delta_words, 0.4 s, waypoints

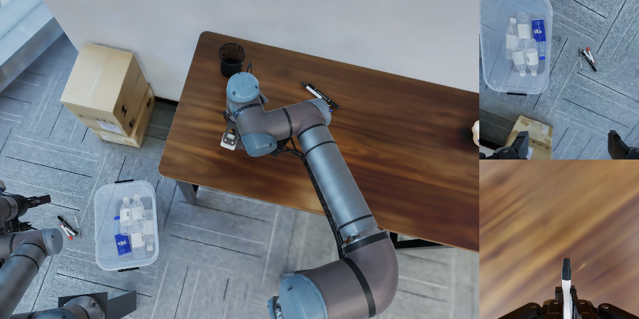R 44 1015 394, -1 100 -1, 63 0 -77, 9. L -658 1206 204, -6 96 29, -98 0 -22, 87. Camera 1854, 5 96 29, 100 -5 0

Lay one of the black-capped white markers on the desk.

R left 98 down 8 near 55 ccw 38 close 9 L left 46 down 171 away 7 tipnear 6 ccw 4 tipright 1
